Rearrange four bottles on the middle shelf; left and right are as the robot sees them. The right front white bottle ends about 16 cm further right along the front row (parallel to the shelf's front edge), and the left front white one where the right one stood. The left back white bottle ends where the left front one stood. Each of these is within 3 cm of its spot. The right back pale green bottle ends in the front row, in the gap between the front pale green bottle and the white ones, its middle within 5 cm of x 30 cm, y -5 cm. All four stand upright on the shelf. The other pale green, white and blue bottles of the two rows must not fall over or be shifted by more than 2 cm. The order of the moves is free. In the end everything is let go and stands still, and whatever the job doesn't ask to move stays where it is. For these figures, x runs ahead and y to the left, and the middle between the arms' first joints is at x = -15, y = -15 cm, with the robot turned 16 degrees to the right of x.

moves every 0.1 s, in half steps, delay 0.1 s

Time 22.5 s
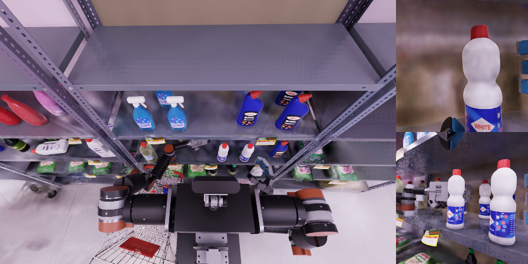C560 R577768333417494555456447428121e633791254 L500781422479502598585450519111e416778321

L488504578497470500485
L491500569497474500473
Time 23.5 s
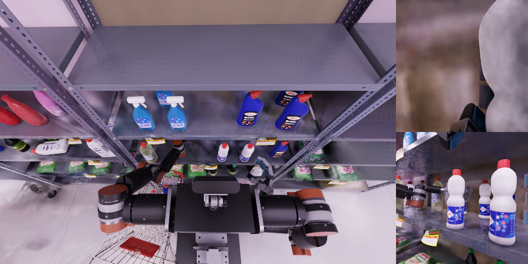C560 R577768333417494555456447428121e633791254 L496782444450506586576456547003e431765329

hold
L500494500
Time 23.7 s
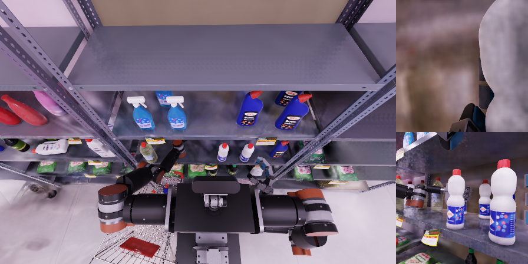C560 R577768333417494555456447428121e633791254 L496782444450506586576456548003e431765329

L500488500
L500484500
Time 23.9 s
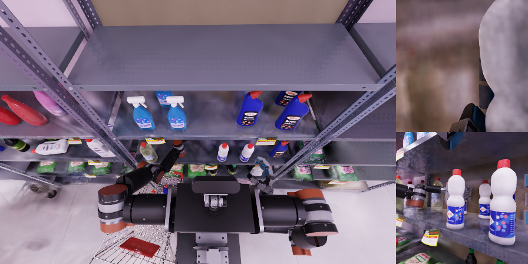C560 R577768333417494555456447428121e633791254 L496782444450506586576456548003e431765329

L500480500e478494514
L500488500e481494512
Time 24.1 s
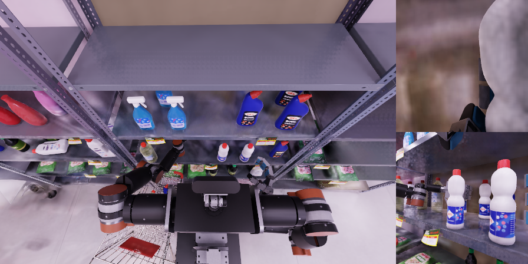C560 R577768333417494555456447428121e633791254 L496780444450506586576456548003e429765330

L500496500
hold
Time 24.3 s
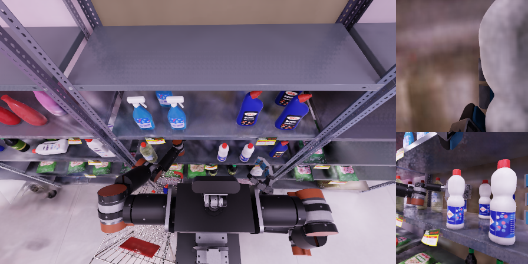C560 R577768333417494555456447428121e633791254 L496779444450506586576456547003e428764331

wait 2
L504498492
L505500484500502500500
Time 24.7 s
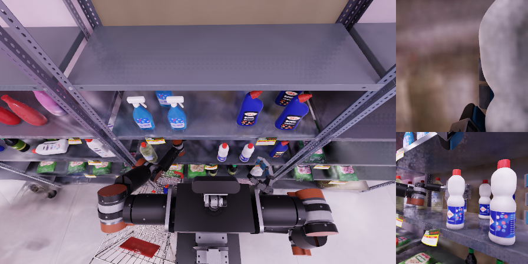C560 R577768333417494555456447428121e633791254 L496779443450506586576456548003e427765331

L507500462501508502500
L511500444501510502500
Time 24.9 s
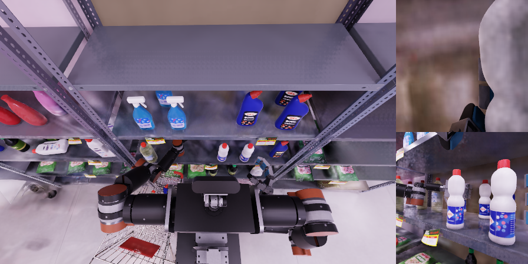C560 R577768333417494555456447428121e633791254 L497779441451506587577456546003e425766330

L507500430501514502500
L506502421501516502500
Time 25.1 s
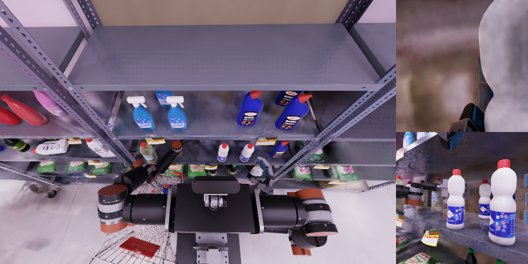C560 R577768333417494555456447428121e633791254 L498779434455506589579456543003e419770329

L499502418502518503500
L496500418501520502500
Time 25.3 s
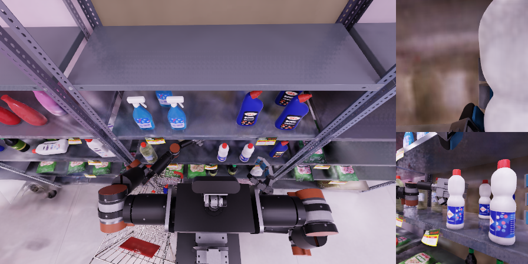C560 R577768333417494555456447428121e633791254 L499779425461506592582456538003e411772329

L492500422503520500500
L490502420501520502500
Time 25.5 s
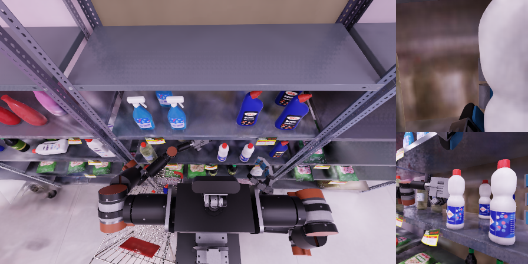C560 R577768333417494555456447428121e633791254 L499778416468506595584456531003e403774328

L489504421500520500500
L487502425500520500500
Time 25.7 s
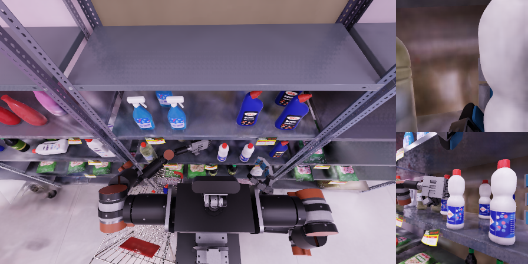C560 R577768333417494555456447428121e633791254 L498778407475505597586456525003e396776326

L487504435498516501500
L491502447501514502500
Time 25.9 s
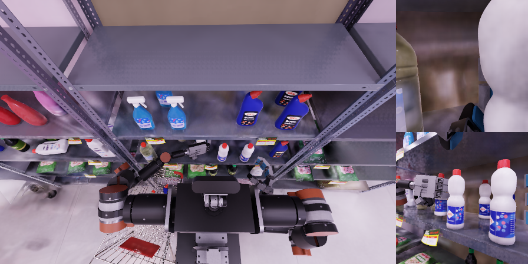C560 R577768333417494555456447428121e633791254 L496779400482506598588456519003e391777324

L493504458500512500500
L494506465500510500500
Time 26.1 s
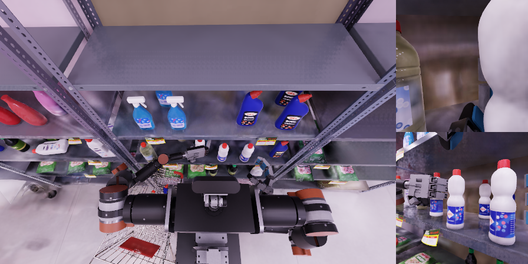C560 R577768333417494555456447428121e633791254 L496779394487505599589457514003e387777323

L495508474500506500500
L494510479500504500500
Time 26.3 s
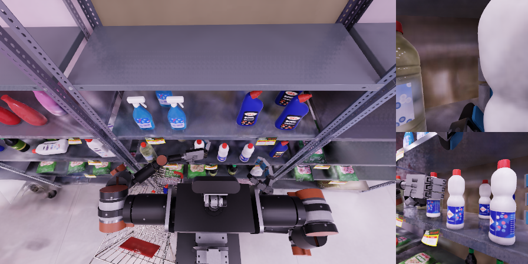C560 R577768333417494555456447428121e633791254 L495779391490505599589457511003e385778321

L498510487
L498510494
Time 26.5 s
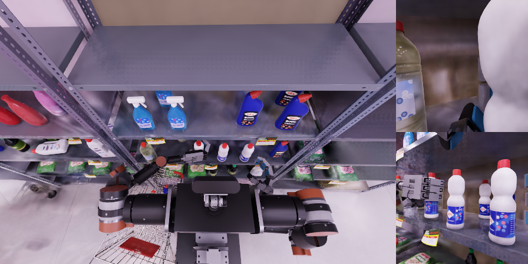C560 R577768333417494555456447428121e633791254 L495780389492505600590457510003e384778320

L500508497
L500508500
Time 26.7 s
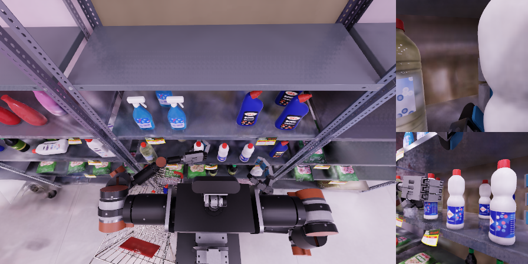C560 R577768333417494555456447428121e633791254 L495781388492505600590457510003e384779319

L500506500499502498540
L500504500499502498540
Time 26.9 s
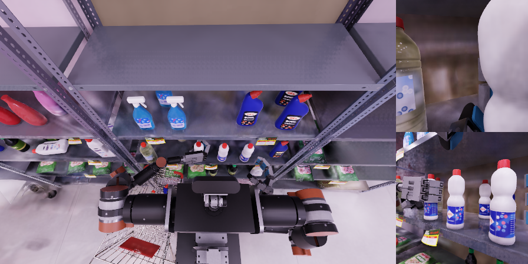C560 R577768333417494555456447428121e633791254 L495782388492505600590456509008e384779319

L500502500500500500528
L500500500500500500505
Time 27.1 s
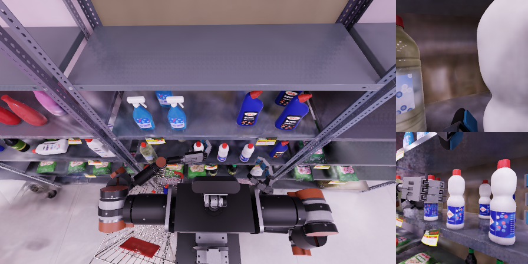C560 R577768333417494555456447428121e633791254 L495782388493505600589456509037e384780318

hold
hold
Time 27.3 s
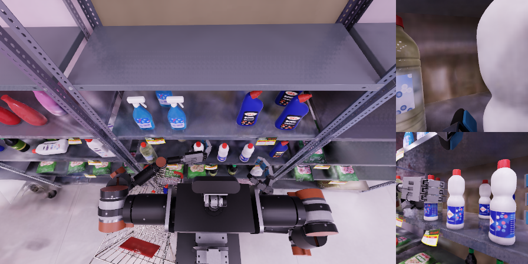C560 R577768333417494555456447428121e633791254 L495782388493505600589456509039e384780318

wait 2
L496500491503502500523
L493500480504506499524
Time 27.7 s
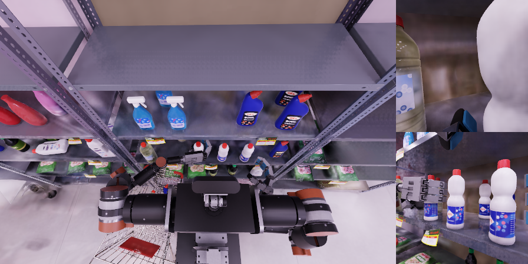C560 R577768333417494555456447428121e633791254 L494782388493505600589456508045e384780318

L487502470504508499538
L483502463504510499529
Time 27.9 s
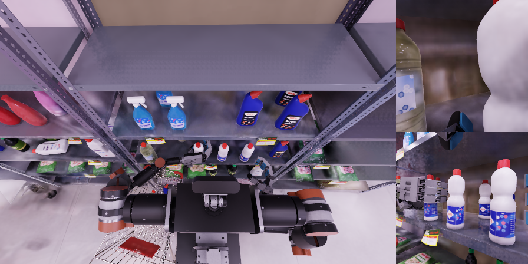C560 R577768333417494555456447428121e633791254 L494782385496503600589456505068e382781316

L473502453505516496540
L462502446506520495529
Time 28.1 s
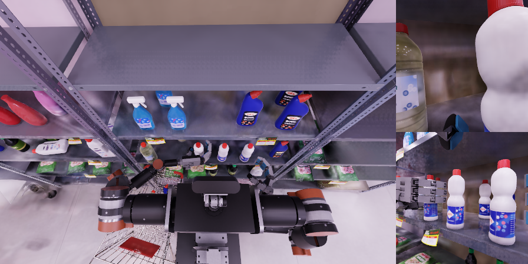C560 R577768333417494555456447428121e633791254 L491782381501501600589455499094e379781313

L444502445507520492529
L431502444506520491518
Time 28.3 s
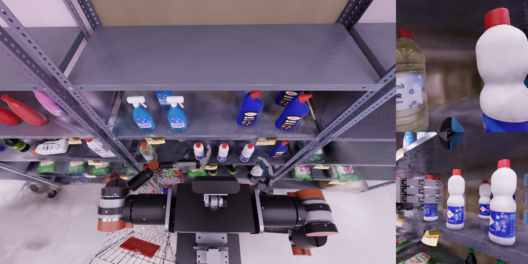C560 R577768333417494555456447428121e633791254 L487782375509497600588453491118e373782309

L417504459503512490515
L407504475501504492509
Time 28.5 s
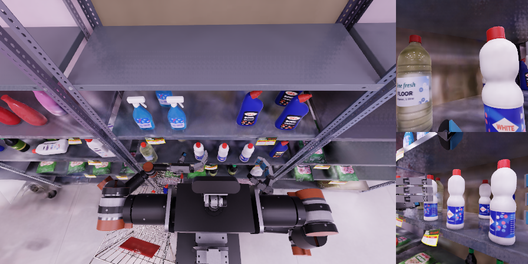C560 R577768333417494555456447428121e633791254 L479781369515494599585450484131e366782303

L400506492498496491507
L399506508497490490500
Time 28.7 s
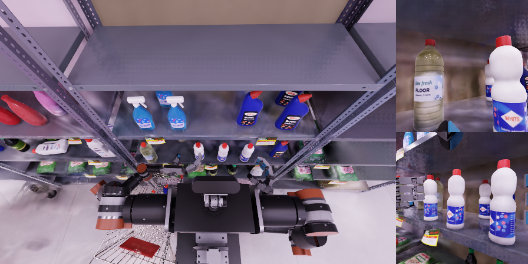C560 R577768333417494555456447428121e633791254 L469781367516493599583447483137e360780297

L416504520498484491500
L433504530497480492500e489504461
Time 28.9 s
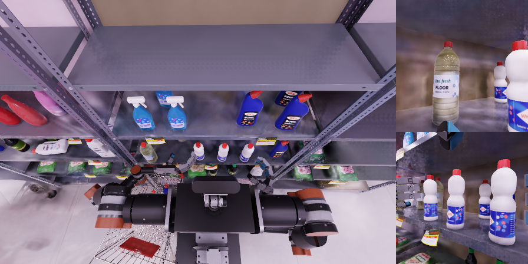C560 R577768333417494555456447428121e633791254 L458782369511493599581443487139e355779292

L454502542496478495500e507512472
L470500550498476497500
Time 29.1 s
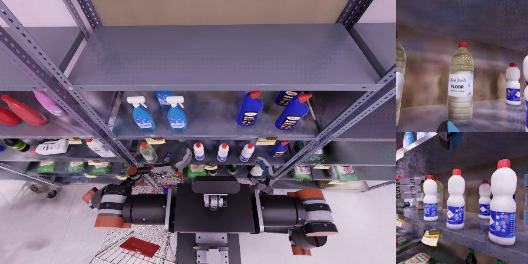C560 R577768333417494555456447428121e633791254 L452782373503494600581441495139e354779288

L491496564497470500500
L507498577496464501500
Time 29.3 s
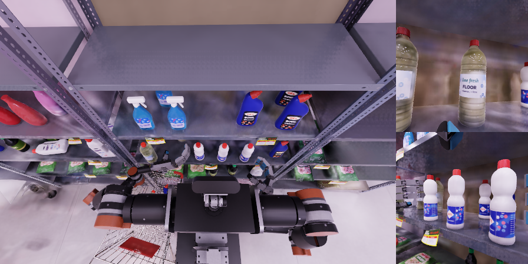C560 R577768333417494555456447428121e633791254 L449782379492495600581441504139e357781287

L517494570497468500500
L521496559498474501500
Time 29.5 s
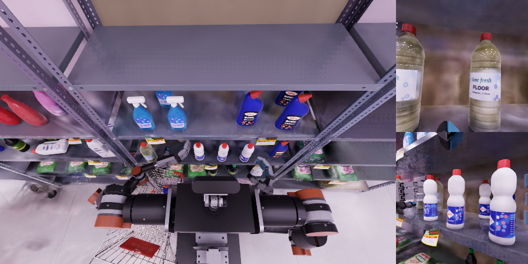C560 R577768333417494555456447428121e633791254 L450782388479497598580442516139e362784289

L517496540498484501500
L511496522498490501500
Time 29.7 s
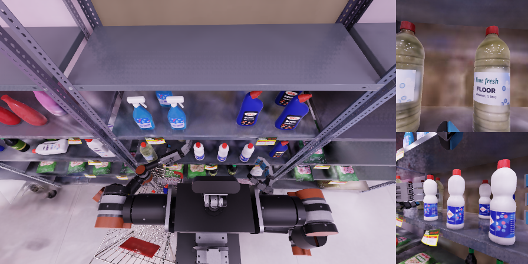C560 R577768333417494555456447428121e633791254 L452782393470498595578442523140e366786291

L504498509
hold
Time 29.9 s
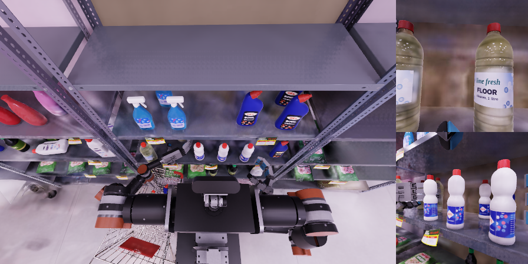C560 R577768333417494555456447428121e633791254 L453782395467498595578443526140e368786293

hold
hold
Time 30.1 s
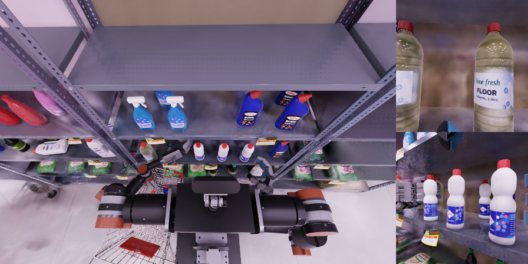C560 R577768333417494555456447428121e633791254 L453782395467498594578443526140e368786293

L503502510500498500500
L504502522497496500500
L511500539496484501500
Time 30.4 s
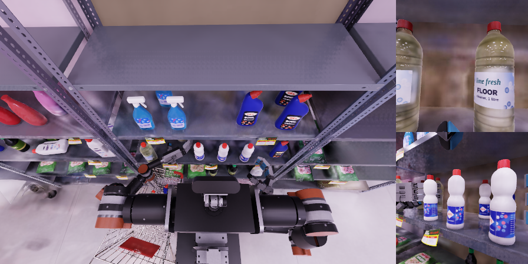C560 R577768333417494555456447428121e633791254 L453782397466499594578443527140e369787294

L520500550497474502500
L521500552497468502484
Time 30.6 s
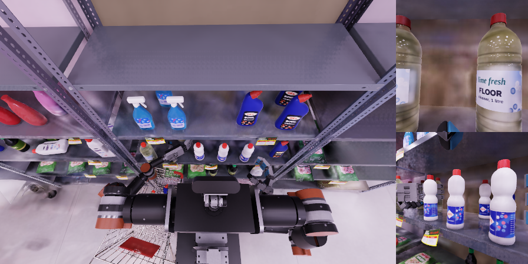C560 R577768333417494555456447428121e633791254 L454782402459500591576444534140e373787297

L515502554497462502484
L502502553496464505475
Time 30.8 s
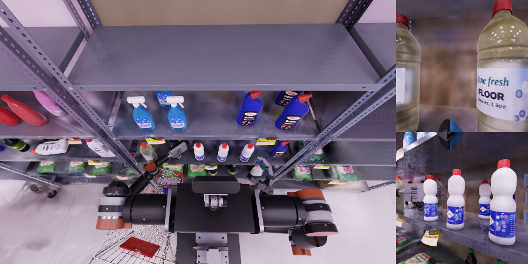C560 R577768333417494555456447428121e633791254 L456783407447501585571446545123e379787302

L491502552495470506477
L490500547495482506477
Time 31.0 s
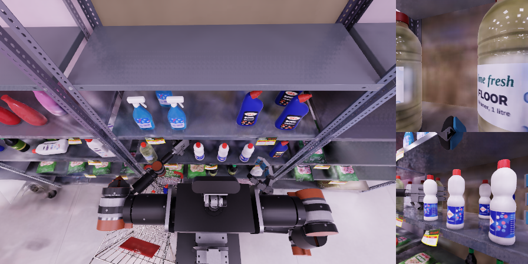C560 R577768333417494555456447428121e633791254 L455784413436502577565448556097e383785308

L494500539493492508482
L497500530493498508486e483452560
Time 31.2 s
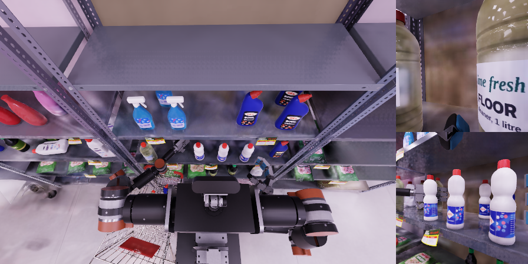C560 R577768333417494555456447428121e633791254 L454784418431502573563451561076e382781316

L503498520495502506493
L500498510497500502460
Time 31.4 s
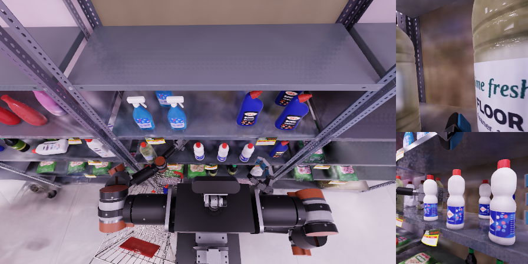C560 R577768333417494555456447428121e633791254 L454785421431502573564454562065e381776321

L500498503500500500460
L500498500500500500482
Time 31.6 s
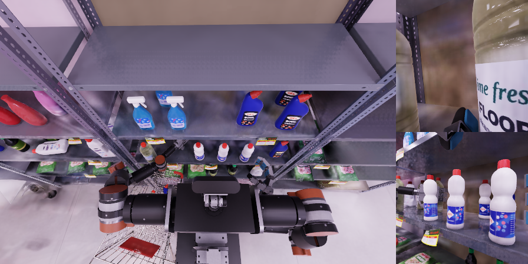C560 R577768333417494555456447428121e633791254 L454784421431502573564455562024e380774323

L500498500500500500481
L500494500500500500485
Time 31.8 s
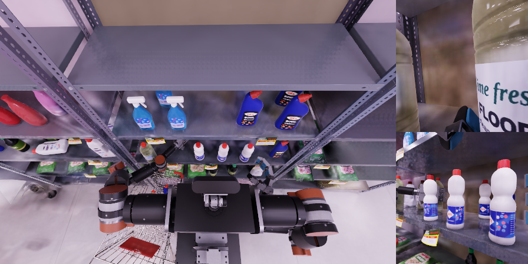C560 R577768333417494555456447428121e633791254 L454784421431503573564455562022e380774324

L500490500500500500485
L500482500501500502485
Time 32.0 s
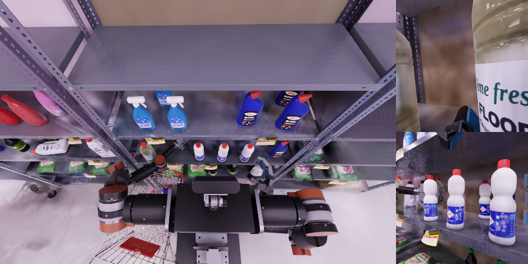C560 R577768333417494555456447428121e633791254 L454784421431503572564455563022e380773324

L500480500
L503488500
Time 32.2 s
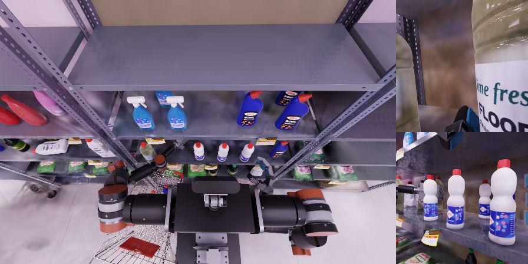C560 R577768333417494555456447428121e633791254 L454782421431502572564456563022e379772326

L500496500
hold
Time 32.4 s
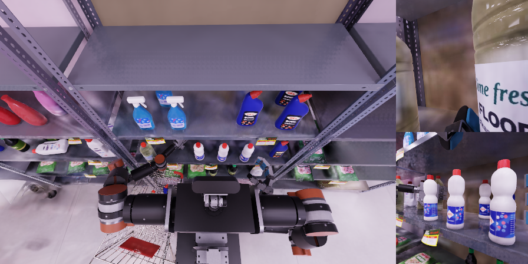C560 R577768333417494555456447428121e633791254 L454781421431502572564456563022e379771326

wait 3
L501498492500504500490
L501498482500506500490
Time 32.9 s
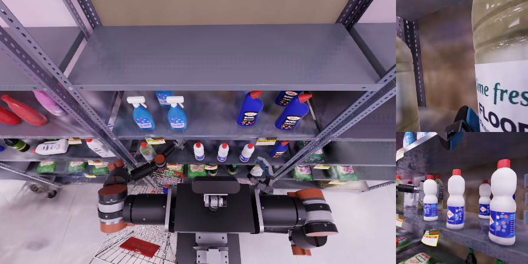C560 R577768333417494555456447428121e633791254 L454781421431502573565455562022e378771326

L500500460500514500490
L501502442500522500490
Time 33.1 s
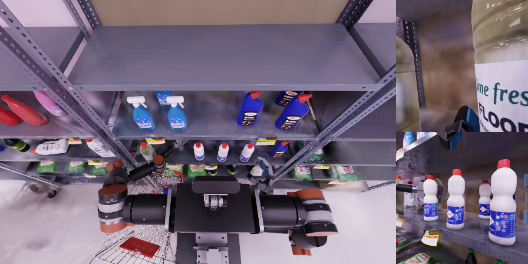C560 R577768333417494555456447428121e633791254 L454781418434502575567455560022e375771325

L499502428500530500490
L499502421500536500490
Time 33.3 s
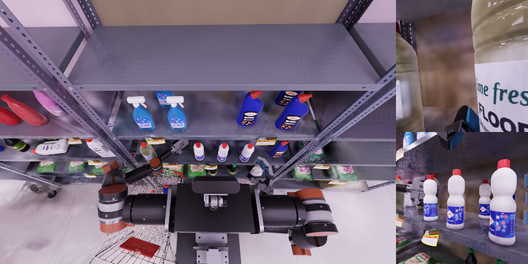C560 R577768333417494555456447428121e633791254 L455781411442502582572455552022e369771321

L495502426500538500490
L494504435500538500490
